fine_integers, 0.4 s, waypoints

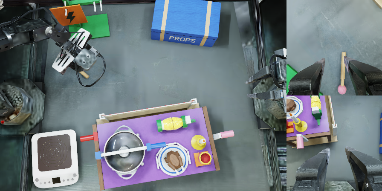R -6 -268 272, -2 70 -71, 100 3 1, 28. L 133 204 104, -16 -31 -94, -80 59 -6, 35. Camera -163 12 949, 21 1 -98, -2 -100 -1
-551,-26814,27189,-17307,-17952,-7205,2769,13303,20447,10426,12663,-25400,2979,3468

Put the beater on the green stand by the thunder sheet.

-541,-26809,27183,-17296,-17949,-7223,2806,15398,26456,6945,12170,-25971,1920,3522
